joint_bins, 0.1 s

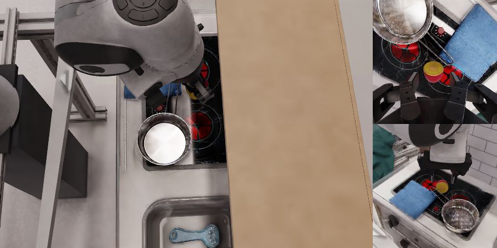R joints -28 15 28 -164 0 187 100, 385 35 68, 17 12 -98, -55 83 0, 51. Camera 362 -293 803, 1 32 -95, 100 -4 0

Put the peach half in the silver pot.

133 136 123 132 128 131 126 198
